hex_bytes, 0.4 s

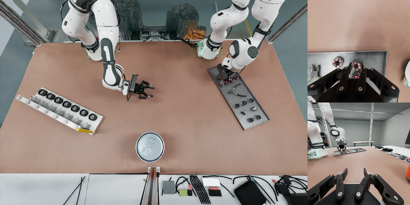R -21 805 366, 96 23 -15, -15 0 -99, 61. L 563 915 554, -3 99 12, -32 -13 94, 36. Camera 943, -2 94 33, 100 2 0

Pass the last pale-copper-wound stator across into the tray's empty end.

7FB8028088008008005088057FE7F48008008006FE
